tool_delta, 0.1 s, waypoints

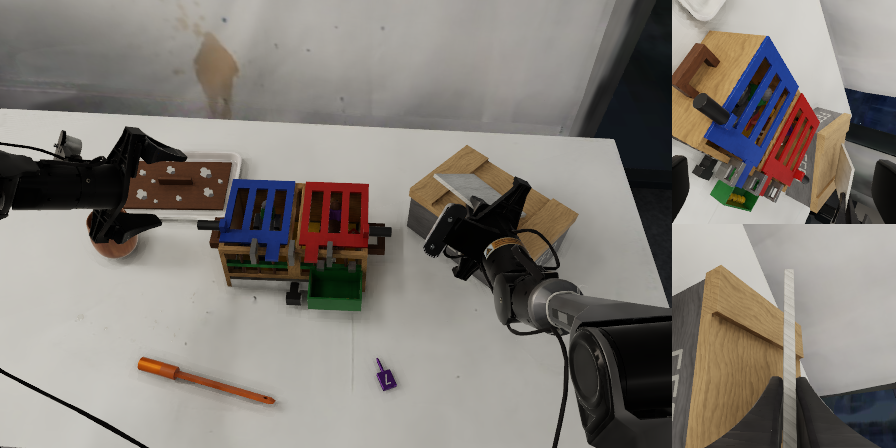R 209 648 568, -5 34 94, 42 -84 33, 6. L -241 586 548, 62 59 51, 43 -81 41, 99. Camera 821, 0 77 64, 100 0 0

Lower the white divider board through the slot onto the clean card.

R554526484509510521494 L499500500500500500501
